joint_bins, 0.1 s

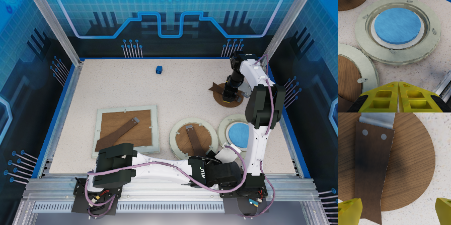R joints -2 131 115 -71 -1 109, 459 -302 59, 5 2 -100, -95 32 -4, 74. L joints -85 117 85 -15 -34 -30, 105 -216 117, 57 -56 -60, -70 -71 -1, 0. Camera -108 4 844, 50 0 -87, 0 -100 0

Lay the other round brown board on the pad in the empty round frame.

126 135 140 123 128 131 203 128 128 128 128 128 128 0
